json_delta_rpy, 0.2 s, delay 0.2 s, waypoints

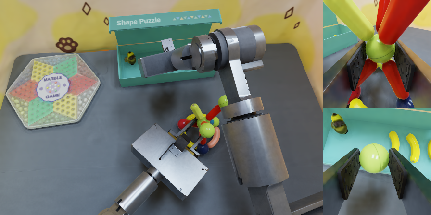R 678 -44 98, 54 19 -82, 29 -96 -3, 33. L 489 -141 86, 73 -66 -19, -67 -74 -1, 33. Camera 285 -43 647, 41 1 -91, 1 -100 -1

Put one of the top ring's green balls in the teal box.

{"right": {"position": {"x": 49.8, "y": 20.4, "z": -40.0}, "rotation": {"roll": 0.0, "pitch": -3.5, "yaw": -2.5}, "grip": 0.00}, "left": {"position": {"x": 0.7, "y": 5.2, "z": -1.8}, "rotation": {"roll": -0.1, "pitch": 0.2, "yaw": 0.7}, "grip": 0.28}}
